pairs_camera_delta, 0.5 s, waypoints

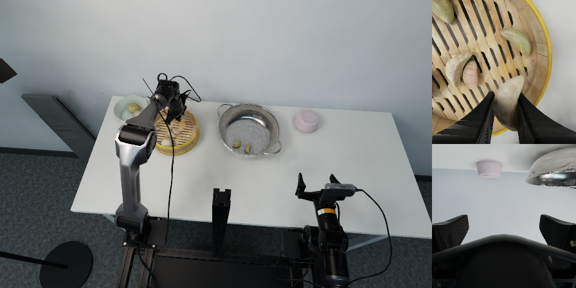R 342 115 863, 6 -70 71, -100 -3 5, 99. L -157 -117 1086, 4 35 94, 48 -83 29, 20. Camera 981, 1 -52 -86

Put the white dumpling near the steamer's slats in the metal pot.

R: position x=+0 y=+0 z=+0 rotation rx=+0.0 ry=+0.1 rz=+0.0 | L: position x=+140 y=+7 z=-15 rotation rx=+5.9 ry=+12.3 rz=+19.4 grip=-11
